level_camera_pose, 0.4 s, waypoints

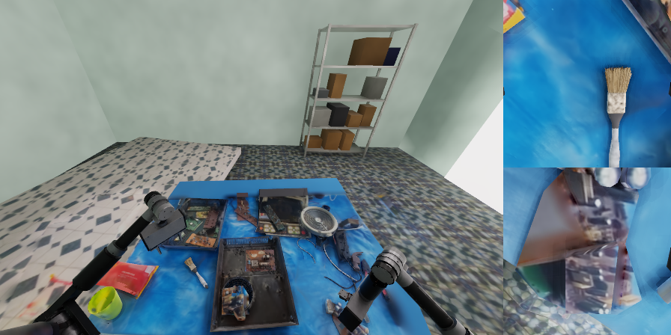R 343 758 231, 0 100 1, 79 0 62, 81. L -345 671 443, -10 99 10, 71 0 71, 81. Base. Camera 820, 0 53 85, 100 0 0
R586689308500600501579500562081 L414668361490599510571500571081 B500500500

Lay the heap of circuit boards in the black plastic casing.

R589691305500600500579500562071 L414668361490599510570500571082
